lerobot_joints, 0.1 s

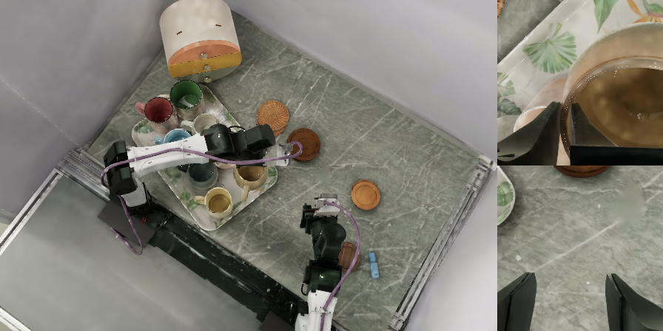R joints 23 52 34 -7 -12 -6, 273 -154 187, 74 54 -40, 59 -81 0, 42. L joints -42 95 88 -55 -3 21, 297 70 191, 38 -29 -88, -84 -50 -20, 6. Camera -21 -125 1439, 22 15 -96, 56 -83 0
{"right_j1.pos": 23.1, "right_j2.pos": 52.0, "right_j3.pos": 34.2, "right_j4.pos": -7.3, "right_j5.pos": -12.4, "right_j6.pos": -5.6, "right_grip.pos": 45, "left_j1.pos": -41.7, "left_j2.pos": 95.1, "left_j3.pos": 87.6, "left_j4.pos": -54.5, "left_j5.pos": -2.6, "left_j6.pos": 21.4, "left_grip.pos": 6}

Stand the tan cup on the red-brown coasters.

{"right_j1.pos": 34.6, "right_j2.pos": 51.4, "right_j3.pos": 33.2, "right_j4.pos": -3.2, "right_j5.pos": -3.7, "right_j6.pos": -1.0, "right_grip.pos": 45, "left_j1.pos": -42.9, "left_j2.pos": 96.4, "left_j3.pos": 89.7, "left_j4.pos": -53.5, "left_j5.pos": -11.1, "left_j6.pos": 11.5, "left_grip.pos": 0}
